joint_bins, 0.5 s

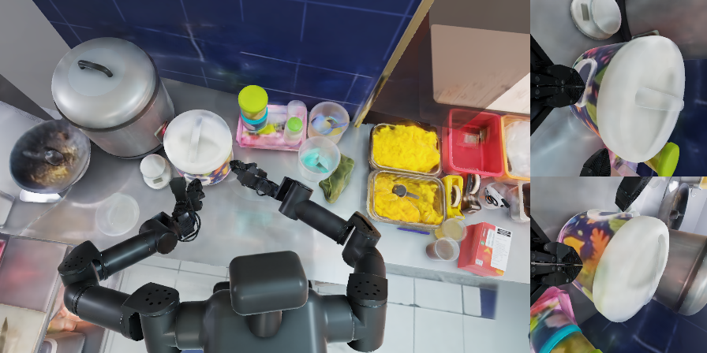R joints -41 -20 67 -80 -19 19 0, 552 102 156, 62 62 -47, 78 -51 36, 0. L joints -43 66 -85 -113 89 -9 44, 479 247 150, 75 -5 -66, 6 -99 14, 0. Camera 67 3 1452, 31 -2 -95, -3 -100 1

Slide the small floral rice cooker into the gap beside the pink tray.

129 126 128 127 128 126 128 0 129 129 127 126 127 127 129 0
